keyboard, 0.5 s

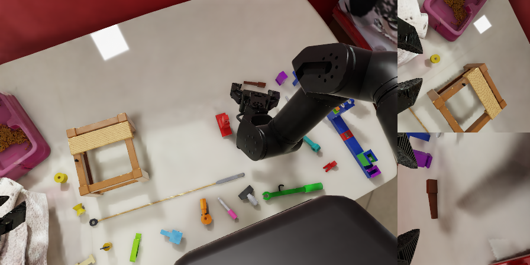R 185 897 382, 18 71 68, -97 3 23, 88. L -427 701 8, 14 86 49, 96 0 -27, 40. Camera 942, 0 97 24, 100 0 0

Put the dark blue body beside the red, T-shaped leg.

R> d55 r89 s29 k7 e13 j5 x34 L> x1
